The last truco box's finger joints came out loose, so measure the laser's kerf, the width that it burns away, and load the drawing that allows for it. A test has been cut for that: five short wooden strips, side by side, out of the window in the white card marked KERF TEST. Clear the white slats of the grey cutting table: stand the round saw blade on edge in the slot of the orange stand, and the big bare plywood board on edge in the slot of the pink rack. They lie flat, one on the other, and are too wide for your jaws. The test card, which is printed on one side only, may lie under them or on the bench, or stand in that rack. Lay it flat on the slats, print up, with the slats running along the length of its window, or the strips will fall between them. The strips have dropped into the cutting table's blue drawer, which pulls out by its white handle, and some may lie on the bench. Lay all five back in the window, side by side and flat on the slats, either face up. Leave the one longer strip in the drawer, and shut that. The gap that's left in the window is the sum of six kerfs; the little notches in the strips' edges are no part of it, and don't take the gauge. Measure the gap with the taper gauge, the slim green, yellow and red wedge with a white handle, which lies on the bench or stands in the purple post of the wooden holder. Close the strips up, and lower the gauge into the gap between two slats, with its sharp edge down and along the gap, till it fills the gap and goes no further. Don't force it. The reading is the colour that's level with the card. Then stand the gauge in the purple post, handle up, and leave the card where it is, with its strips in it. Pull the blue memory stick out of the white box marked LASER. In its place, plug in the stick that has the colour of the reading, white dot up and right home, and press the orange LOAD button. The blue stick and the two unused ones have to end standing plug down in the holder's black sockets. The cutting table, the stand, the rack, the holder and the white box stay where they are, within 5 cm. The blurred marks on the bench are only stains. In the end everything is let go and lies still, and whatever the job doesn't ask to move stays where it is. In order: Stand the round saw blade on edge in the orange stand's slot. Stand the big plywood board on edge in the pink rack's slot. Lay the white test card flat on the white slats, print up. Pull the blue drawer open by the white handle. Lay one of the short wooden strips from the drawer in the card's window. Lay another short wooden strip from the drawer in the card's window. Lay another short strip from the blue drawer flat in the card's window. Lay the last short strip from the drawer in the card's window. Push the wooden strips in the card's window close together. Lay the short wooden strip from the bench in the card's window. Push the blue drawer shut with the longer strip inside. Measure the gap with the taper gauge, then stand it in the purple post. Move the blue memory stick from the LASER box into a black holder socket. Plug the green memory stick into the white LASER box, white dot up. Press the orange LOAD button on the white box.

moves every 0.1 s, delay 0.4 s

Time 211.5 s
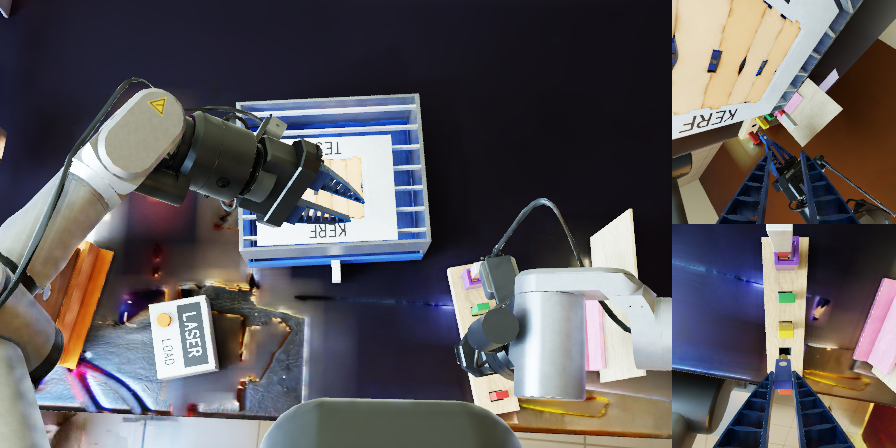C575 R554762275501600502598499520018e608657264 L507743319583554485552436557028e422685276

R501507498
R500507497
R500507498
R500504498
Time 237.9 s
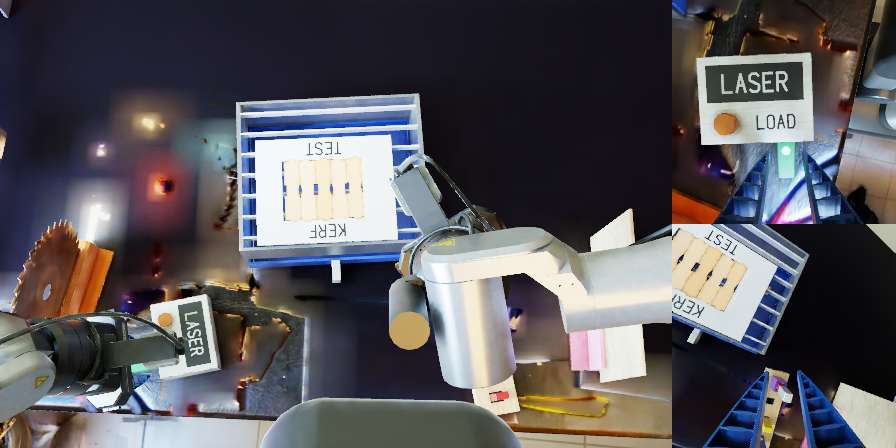C575 R536735311506588547583470546028e593654277 L436776274534594506519500402031e381666235

L509500518500500505500
L507500514500500503500
L505502511
L504503508500500502500
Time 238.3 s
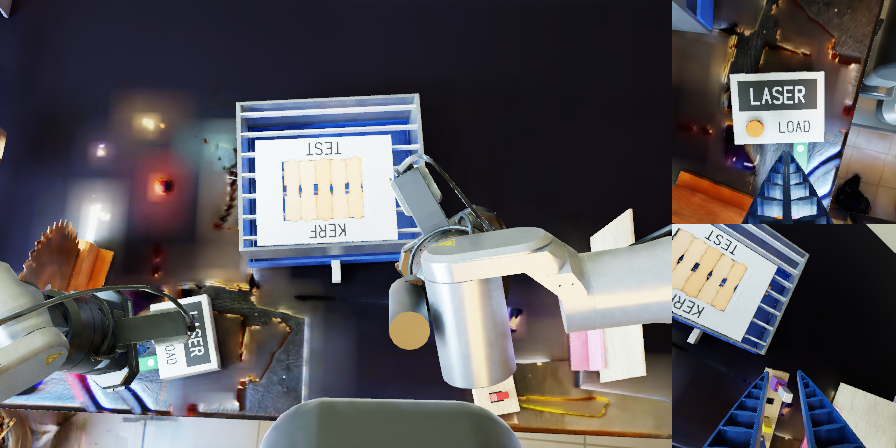C575 R536735311506588547583470546028e593654277 L439769280527596504519499402000e382665239

L503503506
L504503505
L502503505
L502503505
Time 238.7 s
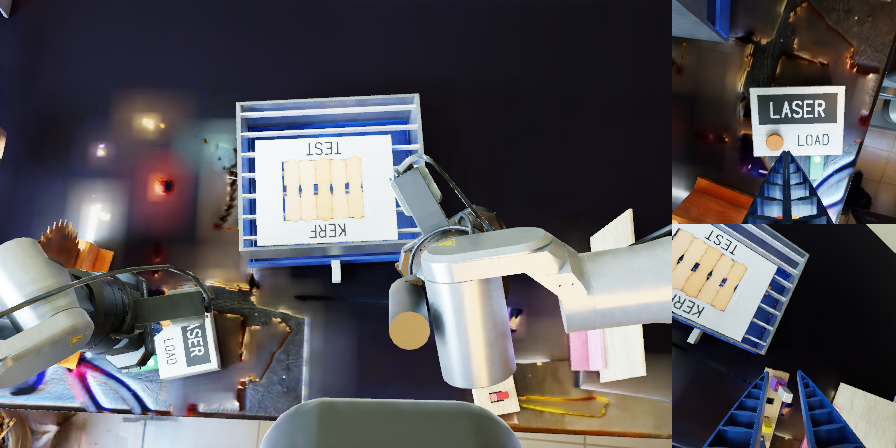C575 R536735311506588547583470546028e593654277 L441769286523597505520500402000e385670244

L502503505499500501500
L501502502
hold
hold
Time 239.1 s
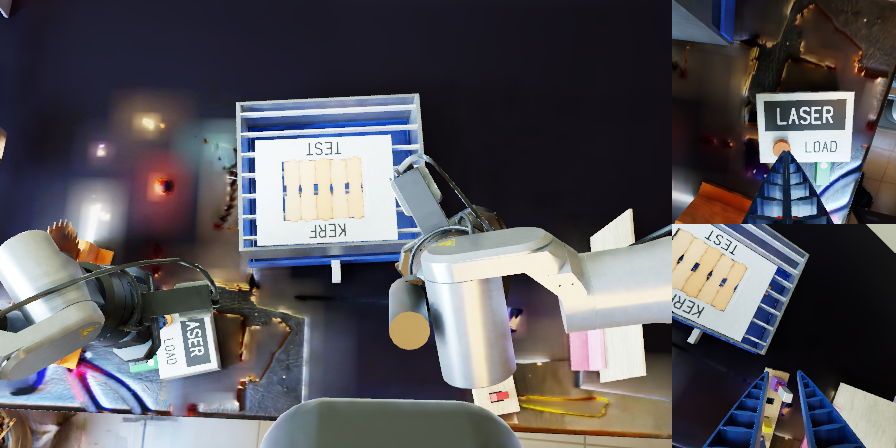C575 R536735311506588547583470546028e593654277 L443770288522597505520500402000e386672246

hold
hold
hold
hold
